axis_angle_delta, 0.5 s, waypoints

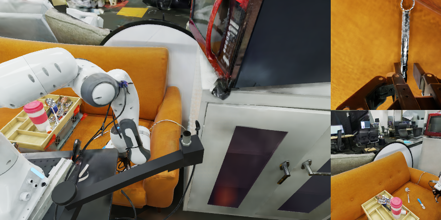R 263 -289 81, 3 2 -100, -94 -34 -3, 24. Camera -339 -469 1073, 73 -4 -68, -6 -100 0

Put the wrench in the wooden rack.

position: 0.3 -0.2 -1.7; rotation: -0.02 -0.63 0.78 0.9; gripper: 2.3
